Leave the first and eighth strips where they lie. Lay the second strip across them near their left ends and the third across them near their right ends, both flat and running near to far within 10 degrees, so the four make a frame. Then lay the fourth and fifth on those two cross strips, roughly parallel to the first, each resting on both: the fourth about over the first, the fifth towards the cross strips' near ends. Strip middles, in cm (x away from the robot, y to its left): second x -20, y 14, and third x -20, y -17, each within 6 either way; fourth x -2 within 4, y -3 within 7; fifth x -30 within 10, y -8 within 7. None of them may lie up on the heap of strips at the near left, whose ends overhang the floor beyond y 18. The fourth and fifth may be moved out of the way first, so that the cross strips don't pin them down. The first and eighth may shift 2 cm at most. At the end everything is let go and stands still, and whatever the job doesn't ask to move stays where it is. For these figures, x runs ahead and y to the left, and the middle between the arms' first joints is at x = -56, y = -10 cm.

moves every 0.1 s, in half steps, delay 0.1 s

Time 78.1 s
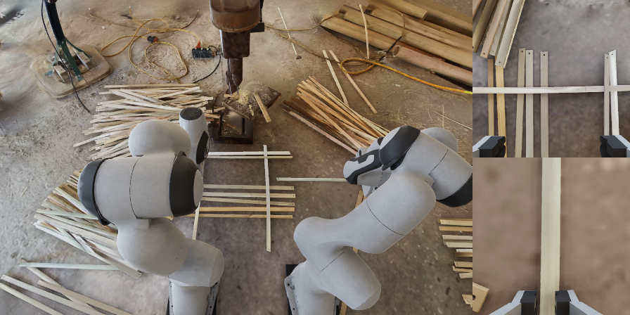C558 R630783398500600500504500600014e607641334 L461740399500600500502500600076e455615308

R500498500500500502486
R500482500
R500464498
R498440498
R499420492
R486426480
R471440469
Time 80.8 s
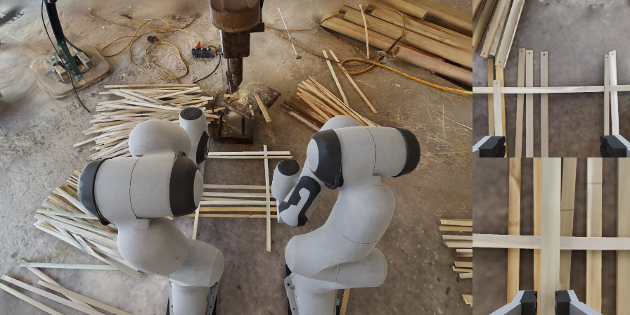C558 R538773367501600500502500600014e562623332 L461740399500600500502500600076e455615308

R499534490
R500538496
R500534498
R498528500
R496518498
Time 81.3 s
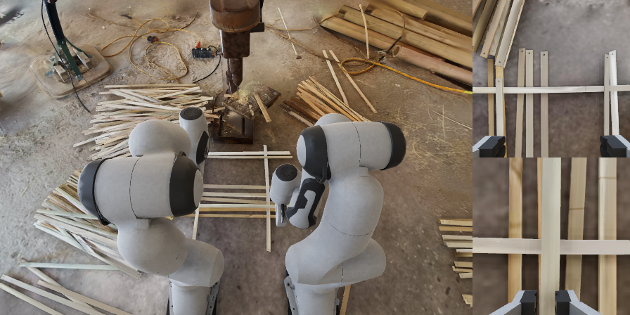C558 R538778366501600500503500600014e558626337 L461740399500600500502500600076e455615308

R496510498
R496504498
hold
hold
hold
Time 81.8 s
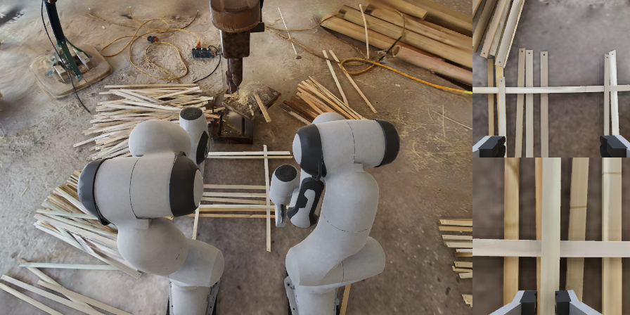C558 R538779366501600500503500600014e557627339 L461740399500600500502500600076e455615308

hold
hold
hold
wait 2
R500500500500500500514
R500500500500500500512
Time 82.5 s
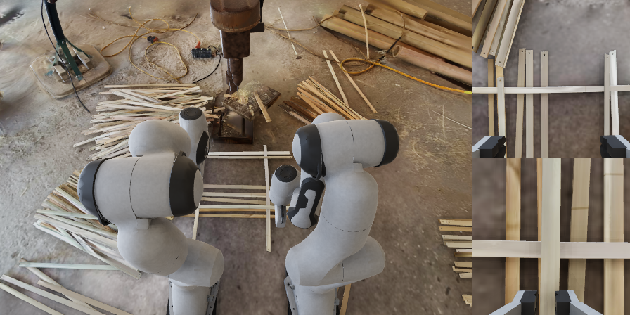C558 R537779365500600499503501600014e557628339 L461740399500600500502500600076e455615308

R500500500500500500511
hold
hold
hold
R502486500
R502470500
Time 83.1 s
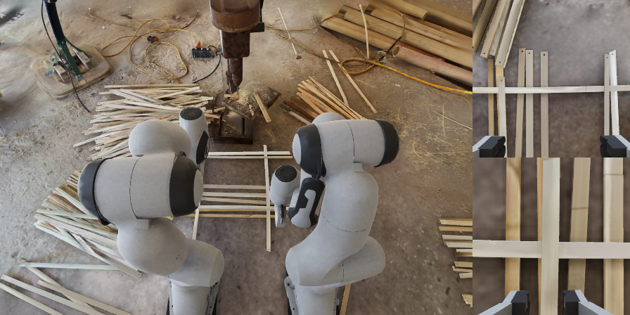C558 R537779365500600499503501600025e558627338 L461740399500600500502500600076e455615308

R508460505
R523450508
R544432519
R558418524501496494500
R573398534501494492500
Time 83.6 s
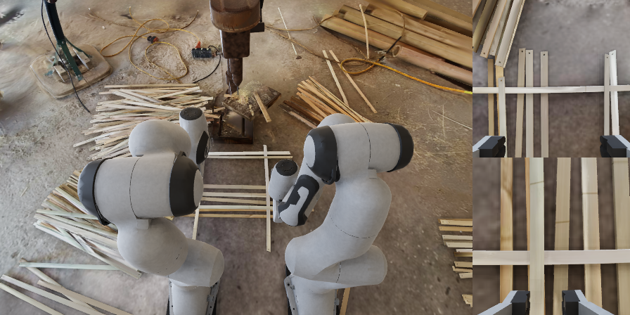C558 R536772371496600500505500600025e561623331 L461740399500600500502500600076e455615308

R587384535501494490500e409442310
R597372538499492490540e386452301
R600360541497492490540e380464303
R594356542499492492539e388476316
R580358544500492496518e406488342
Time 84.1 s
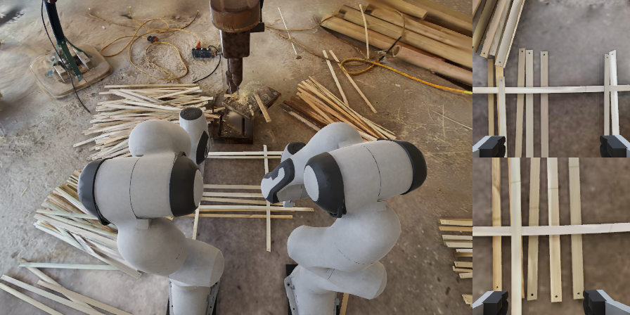C558 R548756380498600500506501600071e556617312 L461740399500600500502500600076e455615308

R557388530500492496506
R543422512498492498500
R528460497496494500500
R519484488494496501500
R512496485494496503500
